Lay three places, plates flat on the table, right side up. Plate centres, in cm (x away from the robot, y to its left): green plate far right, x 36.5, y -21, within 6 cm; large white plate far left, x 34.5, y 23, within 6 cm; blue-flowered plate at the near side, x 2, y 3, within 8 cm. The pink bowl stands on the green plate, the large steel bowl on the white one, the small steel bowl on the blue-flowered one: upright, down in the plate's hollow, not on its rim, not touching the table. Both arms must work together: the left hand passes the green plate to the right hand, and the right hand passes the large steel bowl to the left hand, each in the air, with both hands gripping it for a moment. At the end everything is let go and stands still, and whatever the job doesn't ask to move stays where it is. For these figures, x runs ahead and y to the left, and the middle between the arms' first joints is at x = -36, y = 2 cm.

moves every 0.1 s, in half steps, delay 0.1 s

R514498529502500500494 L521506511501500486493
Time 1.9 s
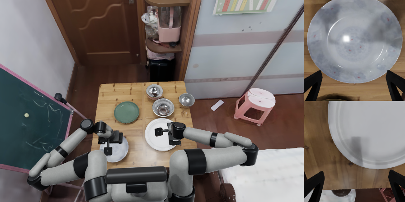C556 R529761362500600503494497600089e587675311 L439764354500600498400499496089e383705293

R533500556502502500494 L545508522502500472493
R555498595506502498485 L566514534502500460483e519540517
R560500607506502500488 L576516538504500454488e525548519
R564498616506502500482 L576512544507500452482
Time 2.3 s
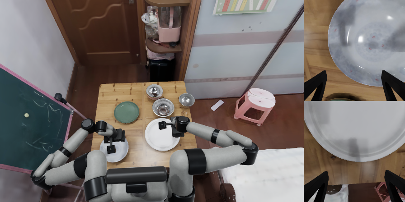C556 R536760376500600507494493600074e587675312 L449767358520598498402520495072e386712295

R564498618506502500489e486512531 L580508548507500452489
R560498617506500500483 L582516540503500452482
R558494619508500500489 L584516539503500450488
R556494621510500501484 L582518538503500450484
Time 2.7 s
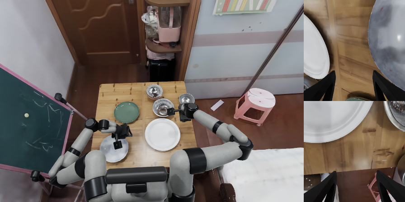C556 R549760400500599512495488599051e585678318 L464770368551586502414551495048e396727298

R554512609506500500491 L580520538505500450491
R542528580502500500492 L566522532504500456493
R527536560502500502500 L557526523502500464500
R507526526 L531514514501500480500
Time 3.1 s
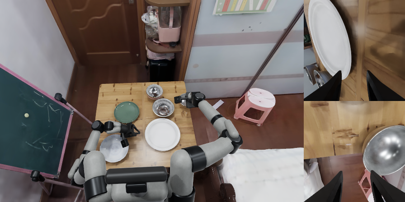C556 R560761421500598518495482598037e580685326 L477775375575566503434575496034e411741301

R502512506 L516498505500500492500e510504505
L502492502e490494501
L498496502
L500494504
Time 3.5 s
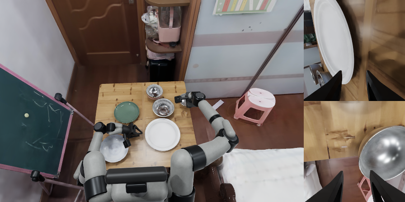C556 R560764423499598517495483598036e578688328 L480777375579561503439579495033e416744301

L500494504
L500494504
L500496502
hold
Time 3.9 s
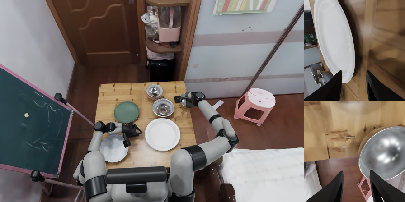C556 R560764423499598518495482598036e578688328 L480777376579561503439579496033e415744302

hold
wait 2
L516512501
L532524502
L544528500500500498490
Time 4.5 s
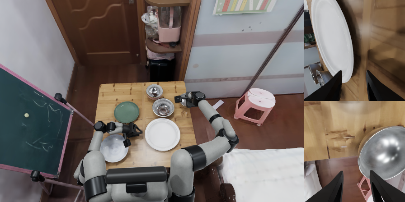C556 R560764423499598518495482598036e578688328 L481778377578563504438578497033e417744302

L544534494498500496490
L536530494498500496488e514506501
L528522496498500498494e498496504
L508514498498500502481
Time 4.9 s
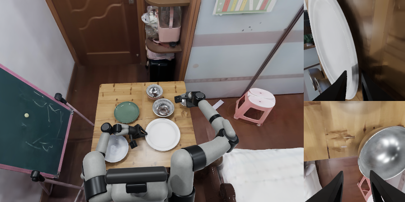C556 R560764423499598517495482598036e578688328 L490783376579561504439579497018e423748302

L498504506500500502484
L498502504500500500494
L500504500500500500494e480486505
L500488498498500500494e466478506
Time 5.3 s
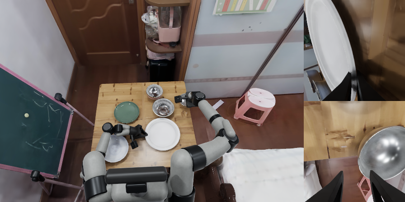C556 R560764423499598517495482598036e578688328 L490784376579561504439579497007e422747303

L494472500
L494448506
L502432500
L500440500
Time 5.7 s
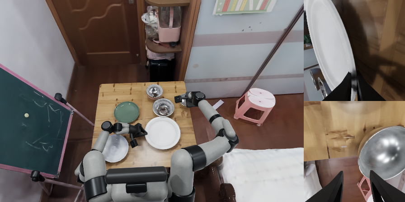C556 R560764423499598517495482598036e578688328 L490777376579561503439579496007e416742304

L498454502
L500478500
L502492498
hold
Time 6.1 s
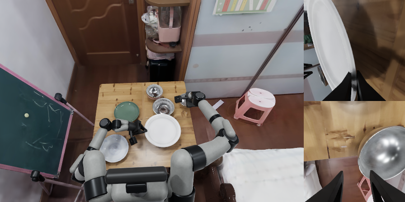C556 R560764423499598517495482598036e578688328 L490769376579562504438579497007e411739305

hold
hold
L485484511500492498494
L469466526500484498494
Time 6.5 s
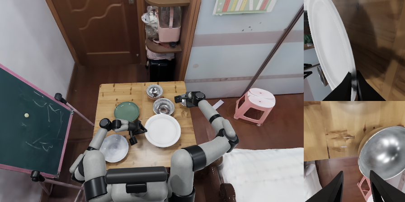C556 R560764423499598517495482598036e578688328 L490769377579562504439579496007e410738305

L433472552500470500494
L408490567500460502494
L398500575498454500494
L404506569496454498494
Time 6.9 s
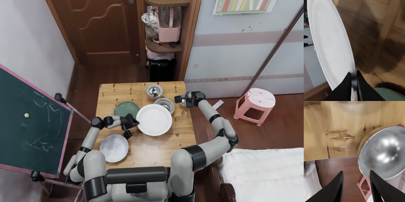C556 R560764423499598517495482598036e578688328 L475764389575562523440578483007e406736302

L404506573498454498494
L400506575500452498494
L400508575498452498494
L400510575498452498494
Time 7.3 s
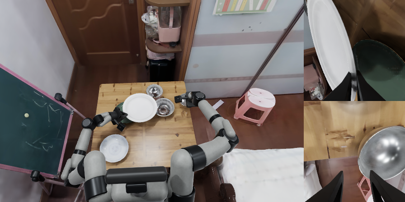C556 R560764423499598517495482598036e578688328 L455763405564562546450579464007e404737299

L400508579500454498494
L398504579500454498494
L400502581500454500494
L401494583504454500494
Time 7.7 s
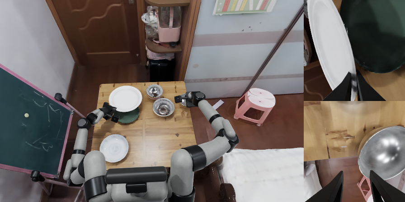C556 R560764423499598517495482598036e578688328 L433766419545563563465578448007e407738301

L414510573504460500494
L424528564502466498494
L447550545500478498494
L466560532502488500494
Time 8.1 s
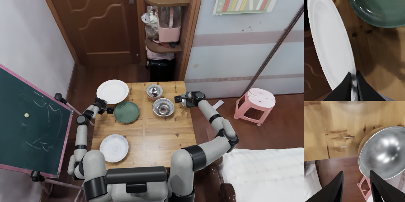C556 R560764423499598517495482598036e578688328 L416771433527563573479578441007e410737309

L483562521502494500494
L491558516
L499536510
L504522506
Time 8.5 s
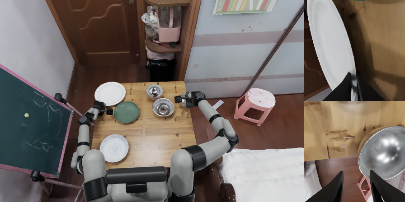C556 R560764423499598517495482598036e578688328 L411783436523562575483578440007e413735315

L504514500
L504512498
L504510498
L504510496
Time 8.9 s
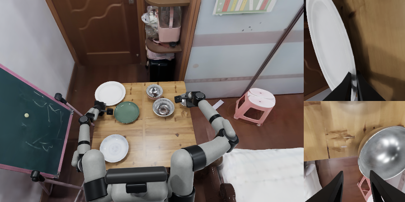C556 R560764423499598517495482598036e578688328 L411784437523561576483579441007e414734316

L504510496
L504508496
L504508496
L504506498
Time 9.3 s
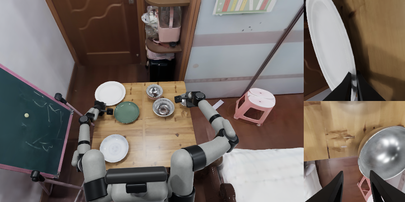C556 R560764423499598517495482598036e578688328 L411784437523561576483579441007e414734317

L504504498
L502504498
L500504498
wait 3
L500502498500498500514
L500502498500498500513
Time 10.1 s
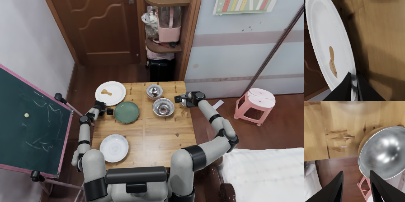C556 R560764423499598517495482598036e578688328 L412784437523561576482579441007e414734317

L500502498500500500511
hold
L491482479
L486466461
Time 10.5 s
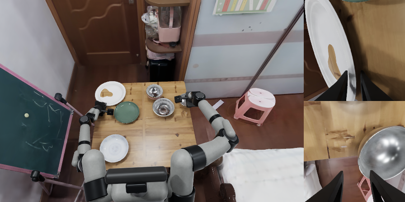C556 R560764423499598517495482598036e578688328 L412784436524562575481579441018e413735315

L484452427498504502500
L485442405494508504500
L498456382492514506506
L509478368492518506506
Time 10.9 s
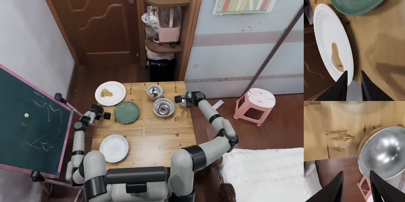C556 R560764423499598517495482598036e578688328 L411774421526564572478577440019e408740298

L516496359490522505506
L518496357488522507500
L515490361490520507505
L521490363490522505500
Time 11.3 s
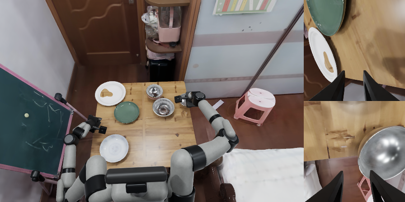C556 R560764423499598517495482598036e578688328 L412771394532570564466571439026e403741276

L523496361488522505505e502482396
L525492361490522505500e513484401
L525490361490522505505
L525492361488522503500
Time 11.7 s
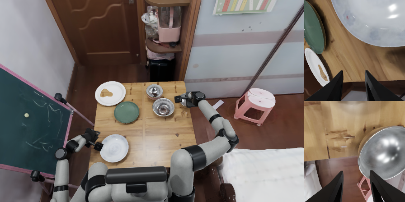C556 R560764423499598517495482598036e578688328 L415769367537576554454565440031e404738256

L525496365490520503500
L525500371490520503500e562504429
L522512397492516502500e563516453
L514520429496512502500
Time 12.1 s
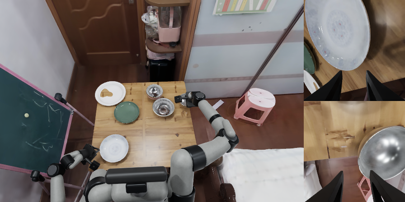C556 R560764423499598517495482598036e578688328 L418769340541581541443558442033e412736241

L508510466500506502500
L504498492e510506499
L502492504
L504492504
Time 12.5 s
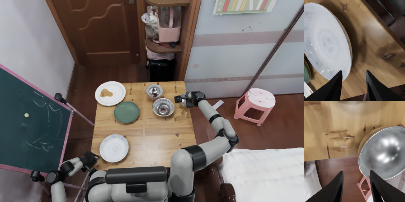C556 R560764423499598517495482598036e578688328 L419773333541583538441556442033e418737237

L506488506
L506490506
L504490506
L504494504
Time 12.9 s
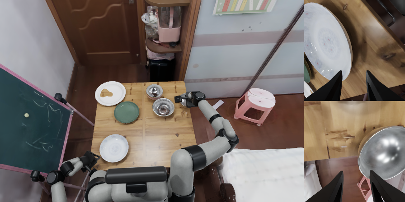C556 R560764423499598517495482598036e578688328 L419772333542582539441557443033e418737237

L502496502
hold
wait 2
L509516511
L519532519
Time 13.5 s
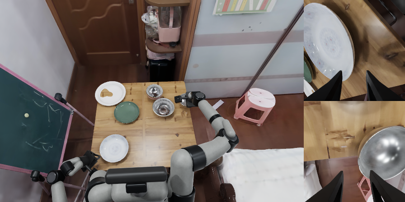C556 R560764423499598517495482598036e578688328 L420772334542582539441557443033e419738238

L523540521500500500495
L519538523500500500495e540544532
L517532519500500500489e542542532
L507528518500496500493
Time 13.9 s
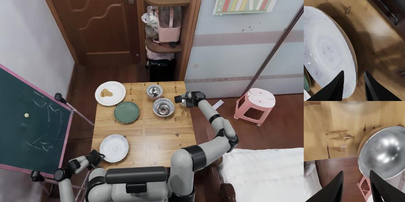C556 R560764423499598517495482598036e578688328 L425779337543582538440557445026e423744242

L500518508500496500476
L500512502500498500480
L496506500498498500493
hold
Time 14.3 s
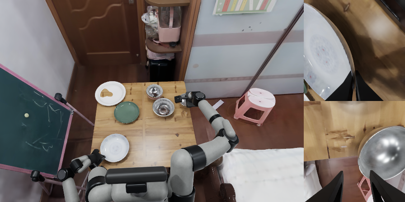C556 R560764423499598517495482598036e578688328 L426782339542582539440557444003e426747244

L498486500
L500470500
L502460500
L506460496
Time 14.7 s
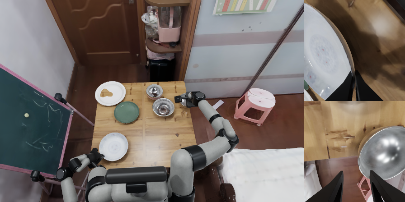C556 R560764423499598517495482598036e578688328 L425778339542582539441557443003e425746244

L502478496
L504496496
L504504496
L504502496
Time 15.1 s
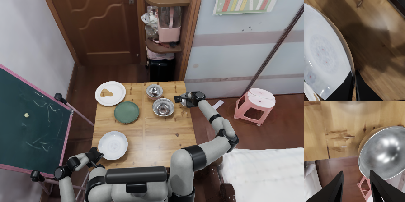C556 R560764423499598517495482598036e578688328 L425774339542582539440557444003e422744243

L502502498
L504502498
Le506504502
hold
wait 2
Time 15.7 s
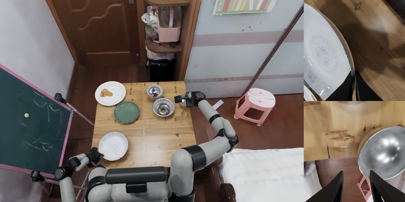C556 R560764423499598517495482598036e578688329 L425775339542583538441556442003e423745243

hold
R500520508 L523498515502504500498
R499538516 L546500531502506500498
R497552516500500500492 L575500556502510502498
R491558512500498502492 L586500571502510504498
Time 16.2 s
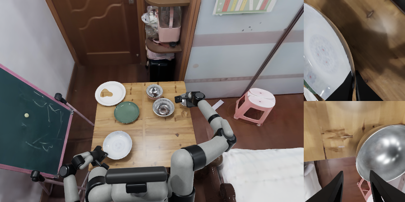C556 R561768425500599517495483598034e576691330 L433775342544582537439557445003e424746246

R493548510500500502489 L596498575502512504498
R496538508500500500494 L592496577502512504498
R496520506502500500475 L586500573502512504498e482514573
R496508506502500502478 L578502570504510504498e484510575
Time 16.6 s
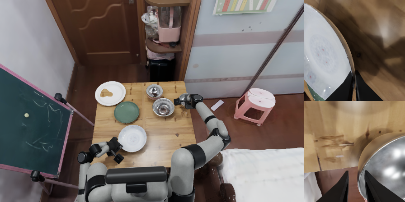C556 R561776426500599516495484599015e573696332 L454776356548582532434557451003e424751257

R498502504502500502491 L553520553502506504498
R498506500 L532534538500502502498
R498482500 L511532523
R498462500 L503524512
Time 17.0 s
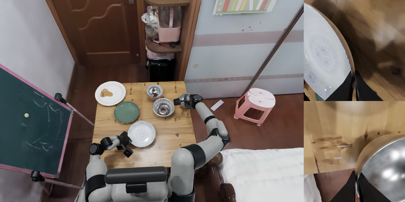C556 R560776426499599517494483598004e573695332 L465781364549582530432557454003e423753267

R500430502 L498510506
R506406504 L498506504
R508414502 L498504504
R508430500 L498504504
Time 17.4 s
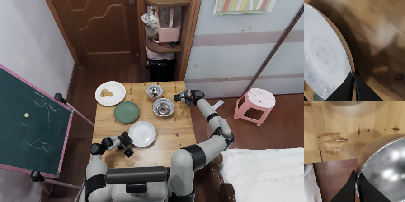C556 R560763427498598518494482598004e575690331 L466782365549582530432558454003e424754267

R506466496 L496504504
R502488498 L496502504
R500502496 L496502502
R500502496
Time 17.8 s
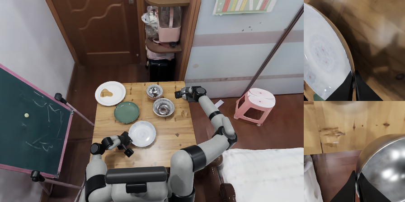C556 R560757427499598518494482598004e576686330 L466782365549582531432558454003e424754268

hold
hold
hold
hold
hold
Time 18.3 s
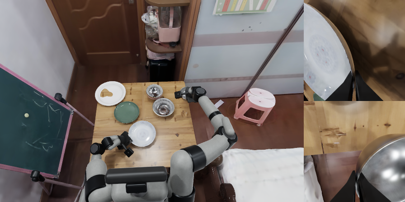C556 R560757427499598518494482598004e577686330 L465782365549582531432557454003e424754268

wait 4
R477500481500496500496 L500502500500500500524
R456502462500490500496 L500502500500500500524
R425502442500484500496 L500502498500500500518
R418500431502482500496 L500498498
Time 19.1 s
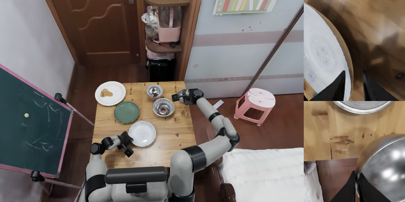C556 R553758420498599516490484598004e578685328 L465783366548582531432557454025e424754268

R408498425504478500496 L488478491
R410498425504480500496 L475456483
R410498425504480500496 L451458517502496498500
R406498425504480500496 L435480555502492494500
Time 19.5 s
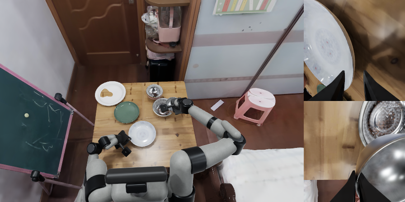C556 R534759404495599515476484596004e581681323 L461777365549581532432558455025e421753269

R404498425504478500496 L417492592504486494505
R404496427504478500496 L418488606508486492505
R402498431504478500496 L420488610509486490506
R396498430504478502496 L418488612509486490500e473472587
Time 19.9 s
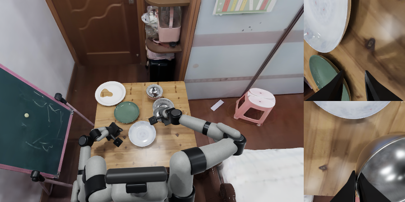C556 R516759386494599514462485591004e581680323 L445777382549579538439562450030e416750280

R399506433504478502496 L433488591508490494500
R407516439504480502496 L448488571508492496500
R424532452504486502496 L478492537504496496500
R434542462504488502496 L495496514
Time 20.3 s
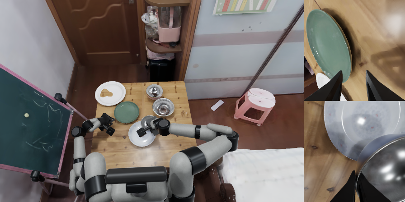C556 R499762372493599514451484586004e576684327 L432776398549575545445566448032e413746293

R449550471502492502496 L506496500
R459554478502494502496 L504498500
R478542493 L504498500
R486530499
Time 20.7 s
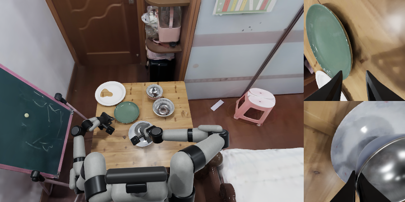C556 R490771366491599513447484583004e571690331 L432776399549575545446566448032e412745294

R494514508
R496506508
R494502506
R494502506
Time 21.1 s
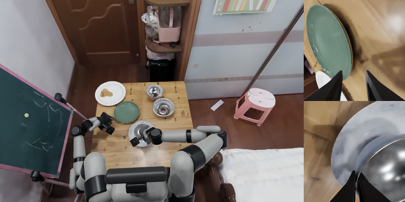C556 R490774365491599513447484583004e570693332 L432776399549575545446566448032e413745294

R494502506
R496502504
hold
hold
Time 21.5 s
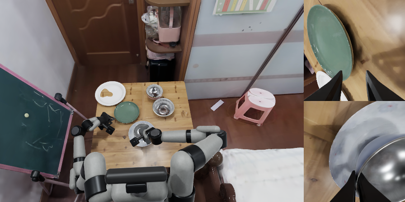C556 R489774366491599514447483583004e570693332 L432775399549575545446567448032e413746294

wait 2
R498500500500500500522 L509512513
R498500500500500500522 L519524523
R500498500500500500518 L523536527500500502493
L519534527500500502493
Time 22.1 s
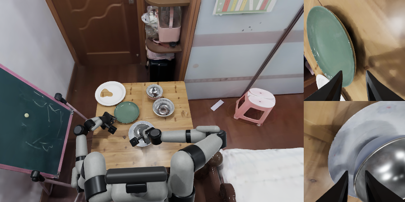C556 R489774366490598515446483583023e570693332 L435778402550574545447567449031e415746296

R504474496 L515530521500500502489
R506452492 L511524517500500502494
R515426513506494506500 L503514510500500502479
R528418540511492511500 L500508504500500502482
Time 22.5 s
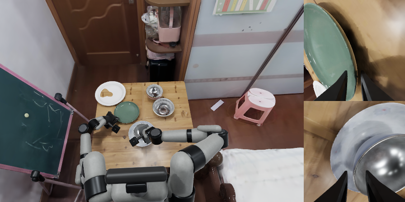C556 R489768365489598515445481581025e572690331 L439783405549574546447567449012e418747300

R546428581521486517506 L496504502500500502495
R551446601525480523506 L496504502
R562460611525482523507e538464456 L496482502
R568470610525484523500e526476469 L496462500
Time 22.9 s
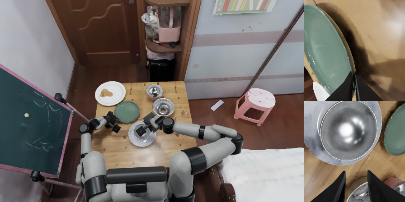C556 R495754382472592528439460569030e580681323 L439784406550574545447567449003e418747300

R558468609527480525506 L527440511500504502498
R554468611527480525500 L557430523502506500498
R546504581519484519500 L586430531502512498498
R531524558513488515500 L596430535504512496498
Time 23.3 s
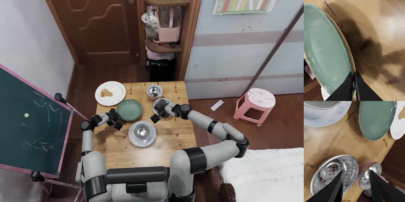C556 R507748405452579539440438550036e583680320 L447775407550576542444565449003e419746303

R503520522506492508500 L594436537504510498498
R494504506 L594436535504510500498
R494494502 L573448530504508500498
R494494502 L551458525504506500498
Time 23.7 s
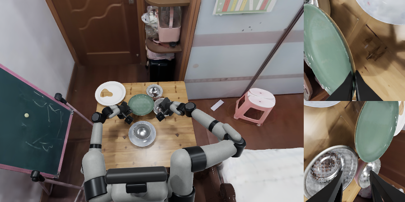C556 R510752410447575540441434546036e583685322 L466765412554575538440566455003e423744310

R494492502 L519480515
R494492502 L504492508
R494494502 L498498504
R498496502 L496498504
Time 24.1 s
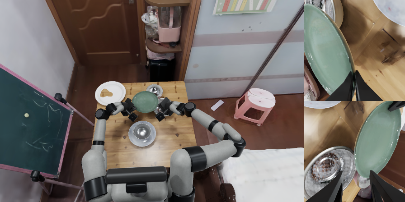C556 R509751410447575540441434546036e583685322 L471761414555574538439567457003e425743314

L498498504
L498498504
L498496504
L500496502
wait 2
